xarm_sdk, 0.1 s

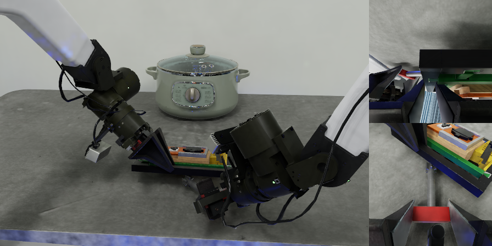R 195 -39 18, 57 54 -62, 67 -74 -3, 46. L 255 43 46, -18 -73 -66, 97 -4 -22, 14. Camera -338 -46 368, 93 9 -37, 10 -99 0
right.set_servo_cartesian([195.2, -38.7, 18.4, -177.1, -51.7, 40.0])
right.set_gripper_position(443)
left.set_servo_cartesian([254.8, 42.5, 46.4, -161.3, 46.0, 101.6])
left.set_gripper_position(134)

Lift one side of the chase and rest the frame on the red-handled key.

right.set_servo_cartesian([196.0, -38.5, 12.8, -177.2, -51.7, 40.2])
right.set_gripper_position(342)
left.set_gripper_position(0)
